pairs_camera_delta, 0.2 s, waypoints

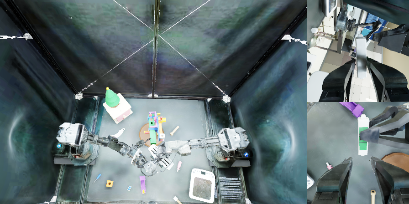R 17 342 989, -25 59 77, -71 -65 27, 29. L -22 376 997, 86 49 -14, 24 -63 -74, 15. Camera 1256, 2 -44 -90

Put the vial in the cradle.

R: position x=-1 y=-7 z=-8 rotation rx=-0.1 ry=-1.0 rz=+1.1 grip=+1 | L: position x=+0 y=+0 z=+0 grip=-15
